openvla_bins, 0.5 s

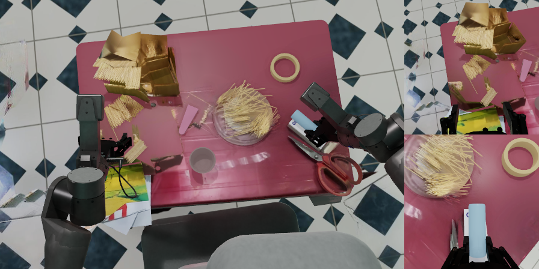R 275 -15 1265, -32 -7 94, 67 -72 18, 23. L -206 7 1098, 0 -38 93, 100 1 1, 70. Camera 1286, 0 -22 -97

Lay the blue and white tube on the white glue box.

128 130 132 128 128 128 49 128 128 128 128 128 128 255
